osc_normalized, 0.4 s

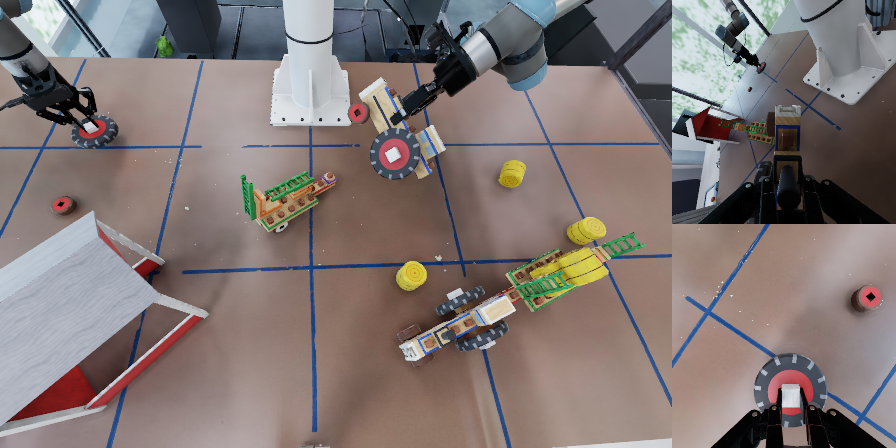R 180 -626 75, 2 2 -100, 56 -83 -1, 26. L 309 203 215, 20 -71 -67, -61 45 -66, 32. Camera 803 5 700, -42 7 -90, 6 100 5

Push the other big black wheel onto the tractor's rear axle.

[0.109, 0.696, 0.157, 0.164, -0.239, 0.231, 0.62, 0.127, -0.140, 0.032, -0.133, 0.656, 0.842, 0.49]
